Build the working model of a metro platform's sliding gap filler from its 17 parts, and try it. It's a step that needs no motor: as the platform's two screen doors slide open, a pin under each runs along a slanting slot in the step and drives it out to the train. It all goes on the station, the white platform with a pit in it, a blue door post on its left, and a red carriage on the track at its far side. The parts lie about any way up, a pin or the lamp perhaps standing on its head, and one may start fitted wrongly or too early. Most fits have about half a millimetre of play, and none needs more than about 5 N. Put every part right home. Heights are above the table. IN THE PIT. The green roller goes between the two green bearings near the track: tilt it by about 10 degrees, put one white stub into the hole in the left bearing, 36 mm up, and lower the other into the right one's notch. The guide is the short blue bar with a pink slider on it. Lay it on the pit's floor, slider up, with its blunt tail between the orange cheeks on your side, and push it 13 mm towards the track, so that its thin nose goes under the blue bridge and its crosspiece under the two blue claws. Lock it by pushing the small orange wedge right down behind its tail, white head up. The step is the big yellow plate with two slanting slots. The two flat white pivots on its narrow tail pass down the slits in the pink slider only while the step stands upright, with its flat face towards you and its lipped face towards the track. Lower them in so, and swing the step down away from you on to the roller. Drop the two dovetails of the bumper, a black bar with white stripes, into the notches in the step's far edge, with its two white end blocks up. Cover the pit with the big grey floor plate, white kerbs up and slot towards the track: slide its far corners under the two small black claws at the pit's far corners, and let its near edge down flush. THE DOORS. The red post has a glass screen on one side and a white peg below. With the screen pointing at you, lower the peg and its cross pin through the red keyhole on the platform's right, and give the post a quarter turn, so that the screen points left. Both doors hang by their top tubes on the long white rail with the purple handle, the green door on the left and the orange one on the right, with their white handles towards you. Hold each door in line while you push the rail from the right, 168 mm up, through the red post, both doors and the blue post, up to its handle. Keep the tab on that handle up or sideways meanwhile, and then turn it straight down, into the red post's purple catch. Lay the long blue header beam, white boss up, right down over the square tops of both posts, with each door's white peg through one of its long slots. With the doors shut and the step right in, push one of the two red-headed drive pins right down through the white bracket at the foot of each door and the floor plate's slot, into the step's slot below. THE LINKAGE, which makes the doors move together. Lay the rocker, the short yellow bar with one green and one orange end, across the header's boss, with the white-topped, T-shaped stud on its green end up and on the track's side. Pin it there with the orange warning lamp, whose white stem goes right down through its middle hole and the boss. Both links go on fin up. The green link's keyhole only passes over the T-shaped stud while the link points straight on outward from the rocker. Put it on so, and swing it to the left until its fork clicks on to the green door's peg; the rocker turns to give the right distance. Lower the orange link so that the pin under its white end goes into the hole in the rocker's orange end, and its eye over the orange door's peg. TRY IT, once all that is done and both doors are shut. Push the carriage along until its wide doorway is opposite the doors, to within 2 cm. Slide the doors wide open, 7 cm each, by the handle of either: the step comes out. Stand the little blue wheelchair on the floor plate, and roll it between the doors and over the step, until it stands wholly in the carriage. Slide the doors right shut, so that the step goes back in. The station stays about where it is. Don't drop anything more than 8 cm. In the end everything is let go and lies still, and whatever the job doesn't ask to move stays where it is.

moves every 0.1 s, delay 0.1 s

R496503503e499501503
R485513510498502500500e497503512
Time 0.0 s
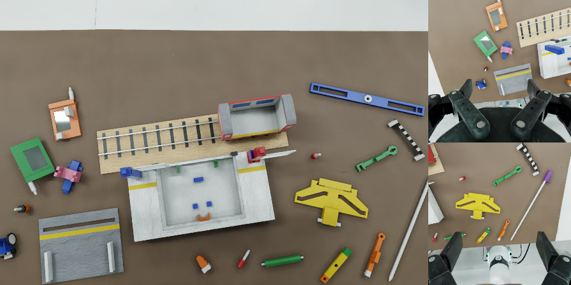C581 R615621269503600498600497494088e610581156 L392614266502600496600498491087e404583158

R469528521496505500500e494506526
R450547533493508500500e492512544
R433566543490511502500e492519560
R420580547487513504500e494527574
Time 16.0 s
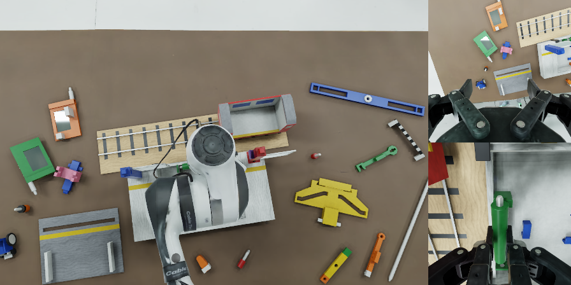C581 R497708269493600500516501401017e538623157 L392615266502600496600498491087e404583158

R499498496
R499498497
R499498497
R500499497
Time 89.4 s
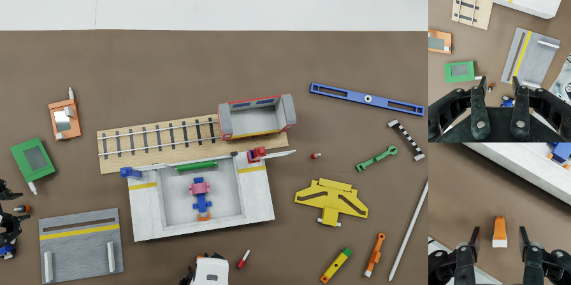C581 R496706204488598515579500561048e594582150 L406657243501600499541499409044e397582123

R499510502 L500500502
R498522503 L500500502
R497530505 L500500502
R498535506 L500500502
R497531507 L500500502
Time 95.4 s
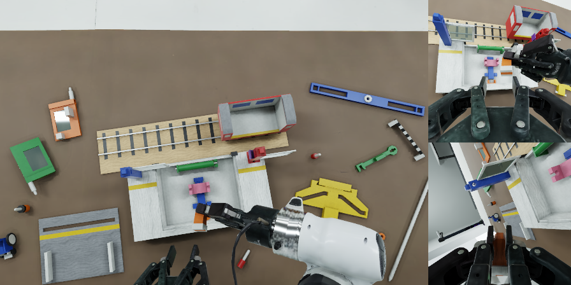C581 R496668242413547517539585466016e644603185 L491653224517580558596473509044e414598089

R489504496494498508490 L505506510500499495500
R490506492496498505490 L506500506500499495500
R490507491497498503490 L505497504500500496500
R491508491498498502490 L505496503500500496500
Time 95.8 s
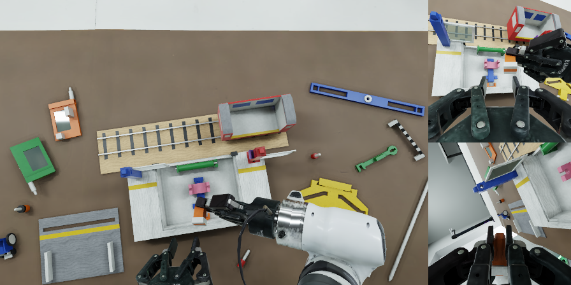C581 R496666244410542516533586461016e648609190 L491657227517580558596473510044e416597091

R491508491498498502490 L505496503500500496500
R492507492498499502490 L504497502500500497500
R495505495 L502498502
R498502498
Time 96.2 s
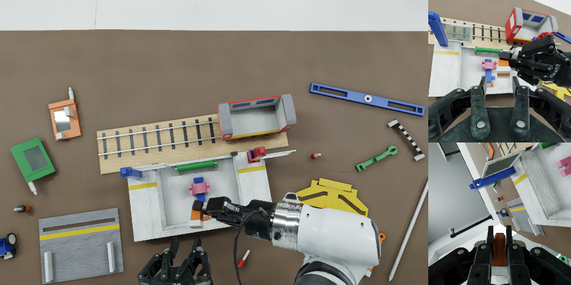C581 R494668242410542514534586461016e647610192 L492656227519579559595470510044e416597091

hold
R502499501
R502499500
R502499500 L502500499
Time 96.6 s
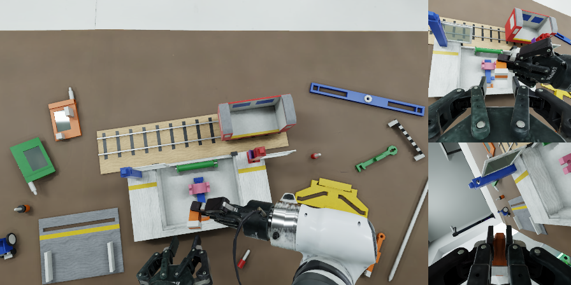C581 R493669242409540513532586460016e647612194 L492656228519579558595469510044e416597091

R502500500 L502499499
R502500500 L502499499
R502500500 L502499499
R502500499 L502499499
R502500499
R502500500
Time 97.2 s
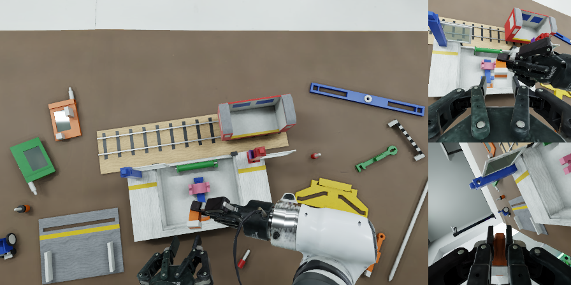C581 R493668242409540514532586460016e647613194 L492655228519579558595469510044e416596092

R502500499
R502501499
R502501499
R501502499
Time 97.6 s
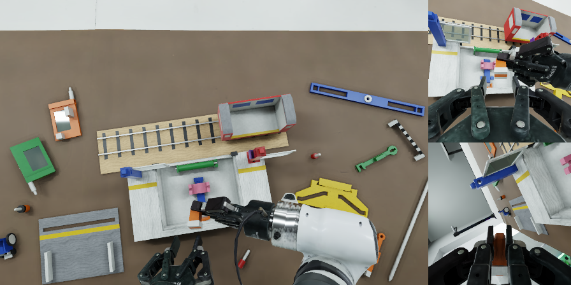C581 R494668242409539514531586460016e647613194 L493655228520579558595469510044e416596092

R501502500
hold
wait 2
L502508505500500501491
L505515511500500501491
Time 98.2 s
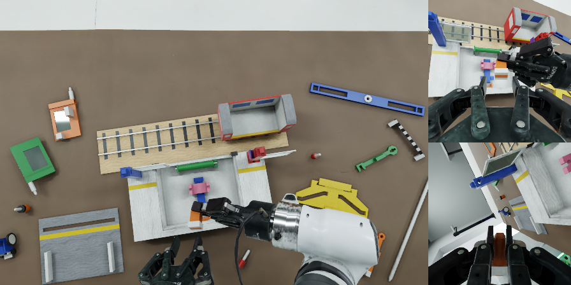C581 R494668242409540514531586460016e648613193 L493656228520579558595469510044e416596092

L506521515500500501491
L506524520
L504521519
L503517517
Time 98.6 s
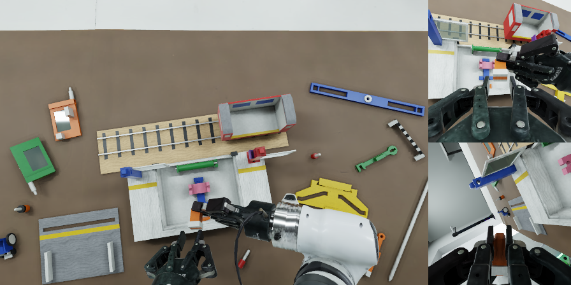C581 R494668242410540514532586460016e647612193 L494661231520580557595469509035e418594096

L501510512
L500504508
L500500505503499502500
L499499504503499502500
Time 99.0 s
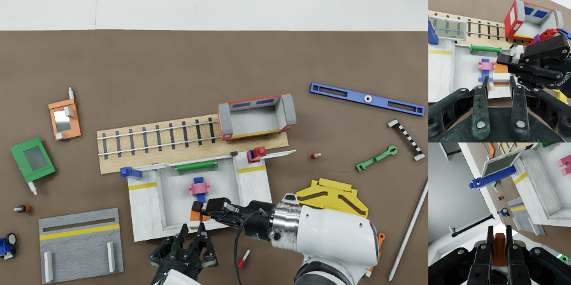C581 R494669242410541514532586461016e647612193 L495664233520580556595469510035e420592100

L499499504503499502500
L497499505503499502500
L497499504
L497498502
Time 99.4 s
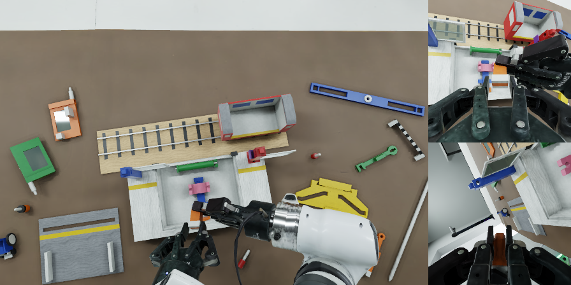C581 R494669242410541514532586460016e647612193 L495664234519579558595471509035e421592100

L498498500
L499498499
L499499498
L499499498
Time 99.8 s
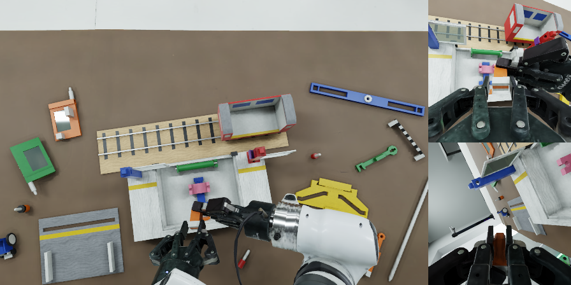C581 R494669242410541514532586460016e647612193 L495664234519579558595471509035e421592100

L499499498
L499499498
L499499498
L499499498
L498500499
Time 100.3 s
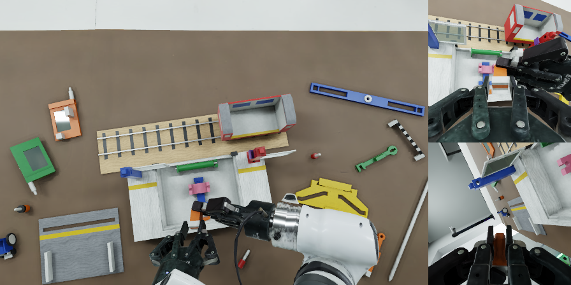C581 R494669242410541514532586460016e647612193 L495664234519579559595470509035e421592100

L498501499
L498502499
L498502499
L498502499
L498502499499500500465
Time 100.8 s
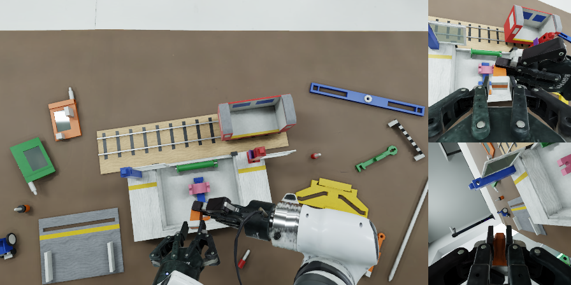C581 R494669242410541514532586460016e647612193 L495663234519579559595470509035e421592099

L498502499499500500465
L498502499499500500466
L499502499499500500474
L499502499499500500474
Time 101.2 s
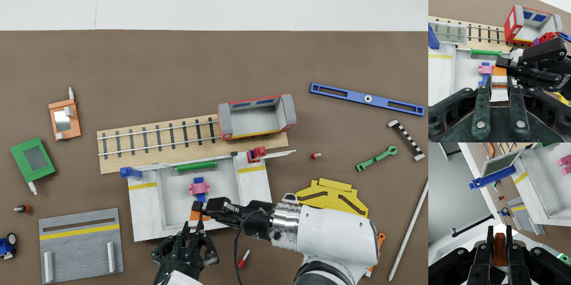C581 R494669242410541514532586460016e647612193 L495664234519579559595471509026e421592099

L499502499499500500474
L499502499
L499501499
L499501499
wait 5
R500499501501500501514
R500499501501500501514
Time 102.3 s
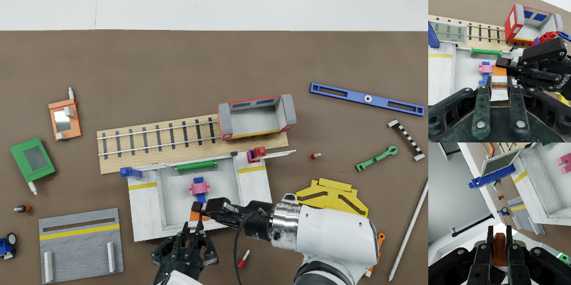C581 R494669242410541514533586460016e647612193 L495664234519579558595471510026e421592099

R500499501501500501514
R500500500500500500506
L504496501
L505495501
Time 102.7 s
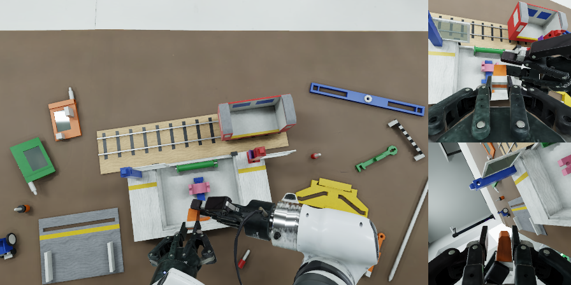C581 R494668242410540514532586460030e647612193 L494665233517580557595471511026e421592099

L505495501
L505495502
L504496502
L503497501
L502498501
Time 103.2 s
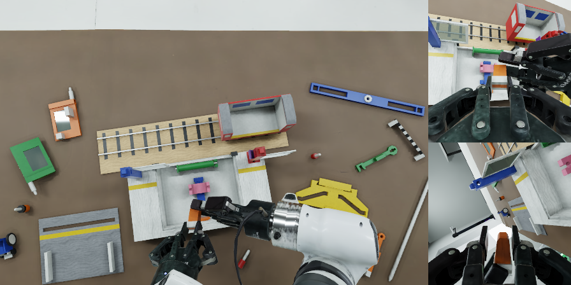C581 R494668242410540514532586460030e647612193 L494664234518579558595471510026e421592099

L502499501
hold
hold
hold
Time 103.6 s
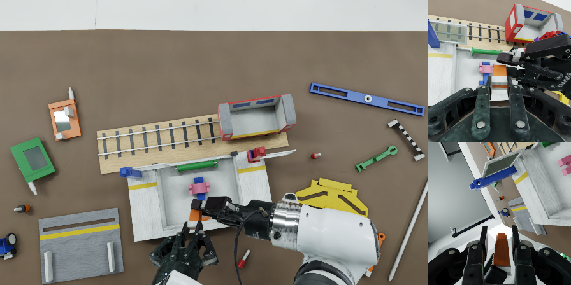C581 R494669242410541514532586460030e648612192 L495664234519579558595471509026e421592099

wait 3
R509495498
R519491497
R540483495
R558477493500500499500
R575479499499500491500 L500506501495500500490
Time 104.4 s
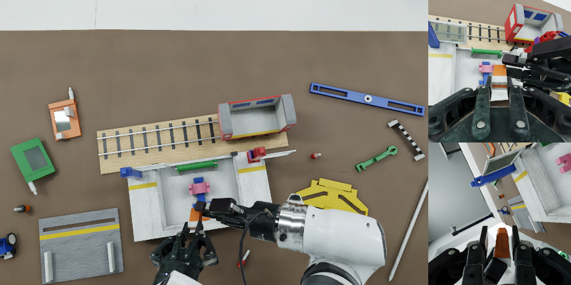C581 R498666241410541513533586460030e651611188 L495664234519579558595471509026e421592100

R584484504497501485500 L501511501489501500490
R587492511496502477500 L503521501478503500490
R586502517496503471500 L506529502469505500490
R582509522496504466500 L510535505463506499490
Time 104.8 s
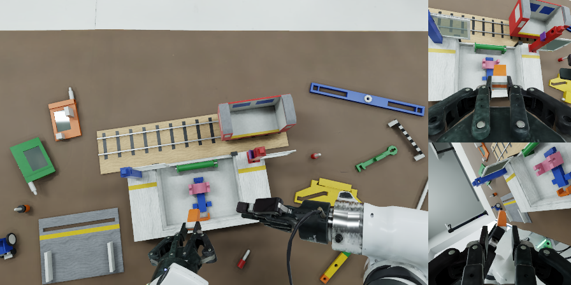C581 R521658242413549510542582460030e663605164 L493667233517584551596474512026e421591103

R579511527496504465500 L513540507459507499490
R577509530495504464500 L515542508457507499490
R578507532495504465500 L516543507457507499490
R579504532496504465500 L515542508457506500490
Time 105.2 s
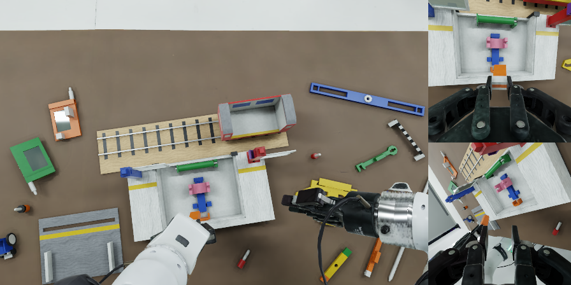C581 R545658246431572507563565458030e659597146 L494676233518597516597480516026e420584124

R581502532496504465500 L513542508458506501490
R581501532496504466500 L511541508459506502490
R582500532496504466500 L510540507461506503490
R582499532496504466500 L509541507468505503490
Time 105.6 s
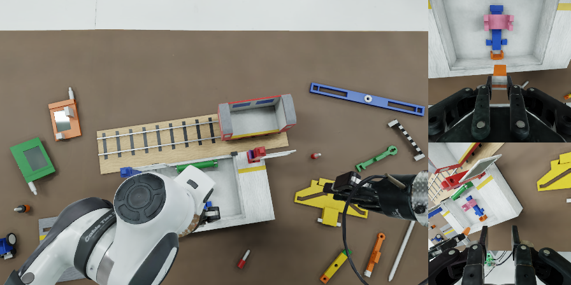C581 R568658252455589504579542456030e651591142 L496686233518595476598486516026e418584155

R581498531497504466500 L508542506474503504490
R574498529497503469500 L507540503483502504490
R567499527497502472500 L505536499490501505490
R553500523498501477500 L503525496495501505490
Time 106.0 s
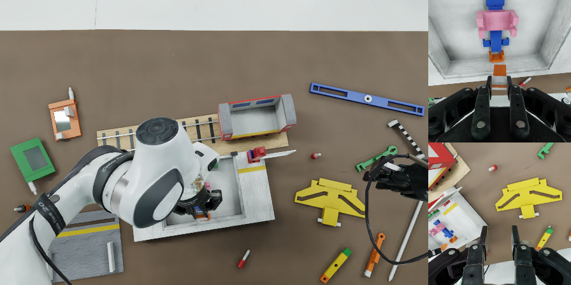C581 R592656259484599501587515453030e641587144 L498697236519586452598488516026e417592180

R543500520498501481500 L501516494498501506490
R529499515499501487500 L499510495500501506490
R520499512500501490500 L498509496500500506490
R514499510500500493500 L497510496500500506490
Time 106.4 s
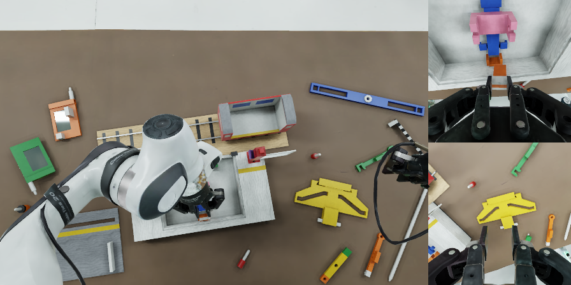C581 R599657262495600500588505452030e636585146 L499698236519585451598488516026e417594183

R512499508500500494500 L496510496500500506490
R511499507500500495500 L497510495499500505490
R511499508500500495500 L498508496499500503490
R509500507500500495500 L499506497
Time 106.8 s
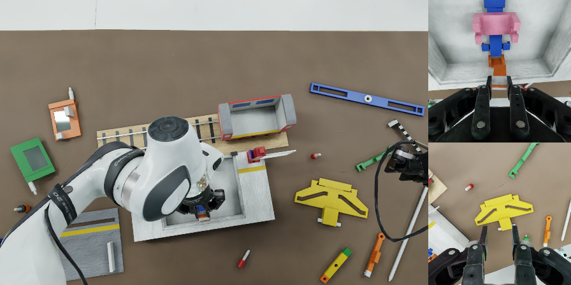C581 R601656262497600500588503452030e634584147 L499700235515586451598492516026e418594183

R506500506500500496500 L499504499
R503501503 L499502500
hold
hold
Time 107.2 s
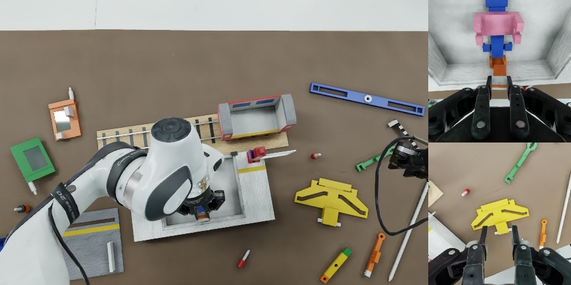C581 R602657264501600499588499452030e632583148 L498701235514586451598493516026e418595184

hold
R500498498
R499498498
R498499498
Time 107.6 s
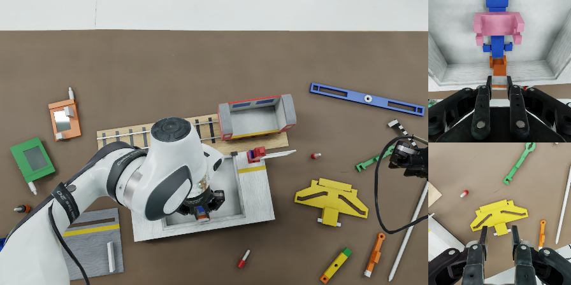C581 R603657264502600499588498452030e631583148 L498701235514586451598493516026e418595184

R498499498
R498499498
R498499498
R498499498
R498499498 L500502501500501501490
R498499498 L501505501501502502490
R498499498 L501506501
R498499498 L502506500
R498500498 L503507500
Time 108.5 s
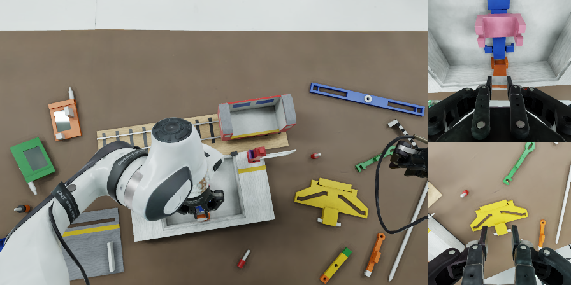C581 R603656264501600500588499452030e631583148 L497701235513586451599494515026e418595184

R498500498 L504508500
R498501498 L504508500
R498502499 L504507500
R498502499 L504506500
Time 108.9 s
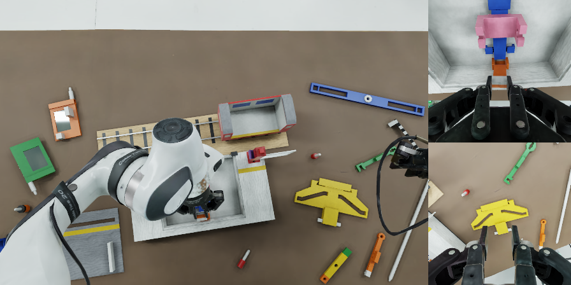C581 R603656264500600500588500452030e632583148 L497702235512586451599494514026e418595184

R499502500 L504505501
L503505501
L501503501
L498502502
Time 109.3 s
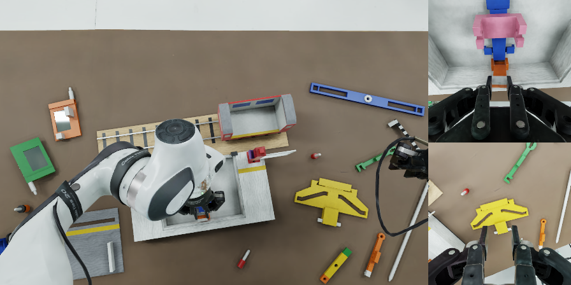C581 R603656264500600499588499452030e632583148 L498703235512586451599494514026e418595185

L496501502
L495501501
L494500501
L494500500
L495500500
L495500500
L495500500
L496500500
L497501500
L498501500
L499501499
L499503499
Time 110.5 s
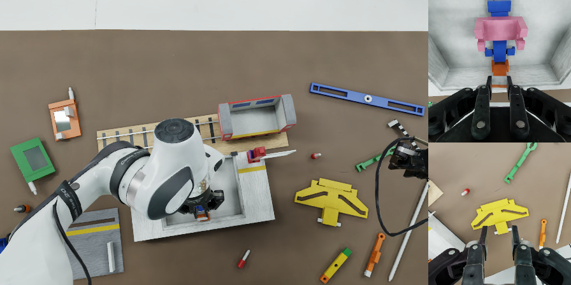C581 R602656264500600500588499452030e632583148 L497703235512587451599494515026e418595185

L500504499
L500504499
L500504499
L500504498
L500503498
L500503498
L500502498
hold
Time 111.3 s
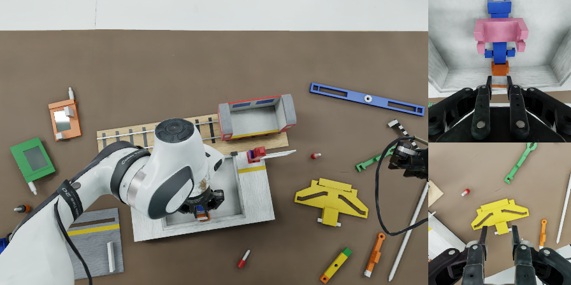C581 R602656264500600500588500452030e632583148 L497704235512586451599495515026e418596185

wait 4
L500500500
L500502500500500502490
L501503500500500503490
L502504500499500505490
L502505500499500506490
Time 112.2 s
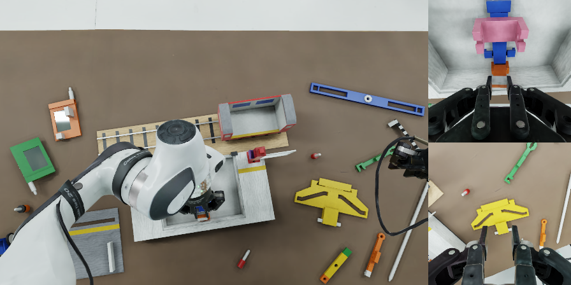C581 R602656264500600500588500452030e632583148 L498705235511587451599495514026e419596185

L502506501499499506490
L502507501498499505490
L502508502497499504490
L501508502497499503490
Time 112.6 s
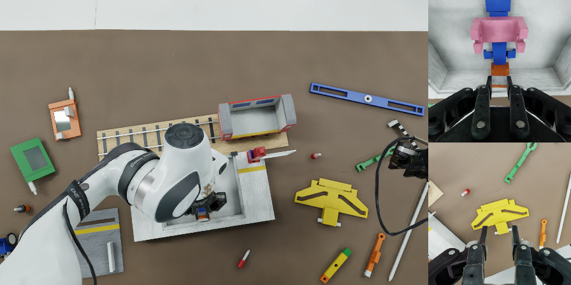C581 R602656264500600500588500452030e632583148 L498706234508588452599499513026e420596186

L501508502497499503490
L501507502498499502490
L501506501498499502490
L501505501498499502490
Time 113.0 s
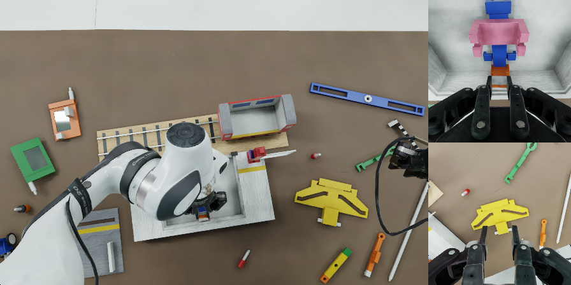C581 R602656264500600500588500452030e632583148 L498707234507587452599499514026e420597187

L501505501498499502490
L501505501498499502490
L501504501498499502490
L501504501
L501504501
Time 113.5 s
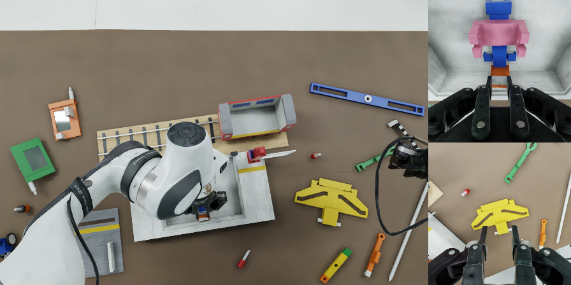C581 R602656264500600500588499452030e632583148 L498708235507587451599500514026e420597187

L501504501
L501504501
L500504501
L500504501
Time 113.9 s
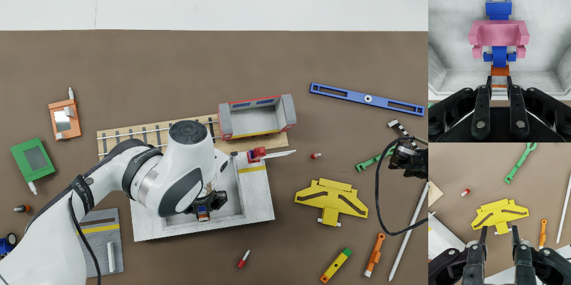C581 R602656264500600500588499452030e632583148 L498708235506587450599501514026e421598188

L500504501
L500504501
L500504501
L500504501
L500502500
L500500500
L500500500500500500514
L500500500500500500512
L500500500500500500512
L500500500500500500507
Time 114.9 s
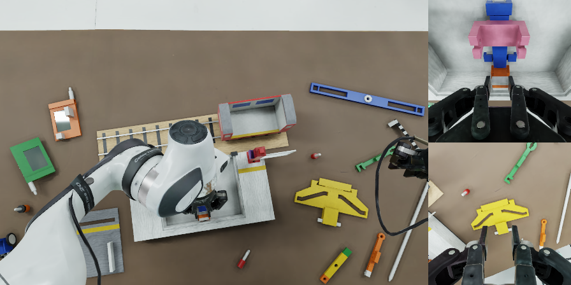C581 R602656264500600500588499452030e632583148 L498708235506587450599501514035e421598188

L501497500
L502495501
L502494501
L502494501
L501495501
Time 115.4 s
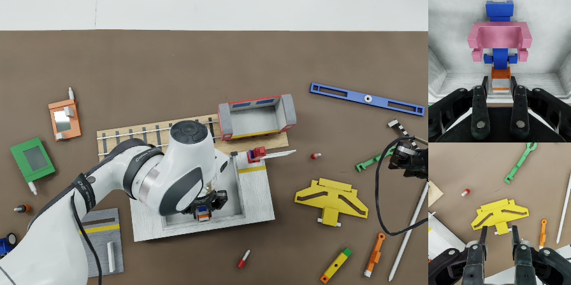C581 R602656264500600500588500452030e632583148 L498709235506586450599501514038e421599189

L500496500
L499497499
L499497498
L499498498
